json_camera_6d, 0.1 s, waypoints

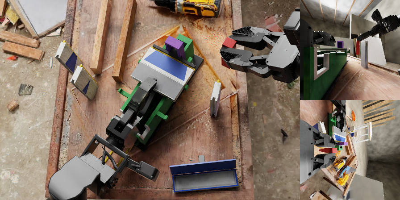R 177 -122 747, -67 -30 68, 55 -82 18, 22. L 10 -34 829, 55 -81 19, 16 33 93, 30. Camera 849, -17 -33 -93
{"right": {"position": [0.177, -0.122, 0.747], "rotation": [-0.499, -0.496, -0.711, 0.548, -0.816, 0.183], "gripper": 0.022}, "left": {"position": [0.010, -0.034, 0.829], "rotation": [0.820, 0.480, -0.312, 0.164, 0.326, 0.931], "gripper": 0.030}}

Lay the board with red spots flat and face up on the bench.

{"right": {"position": [0.177, -0.122, 0.748], "rotation": [-0.500, -0.496, -0.710, 0.549, -0.815, 0.184], "gripper": 0.006}, "left": {"position": [0.010, -0.035, 0.829], "rotation": [0.819, 0.481, -0.312, 0.163, 0.327, 0.931], "gripper": 0.030}}
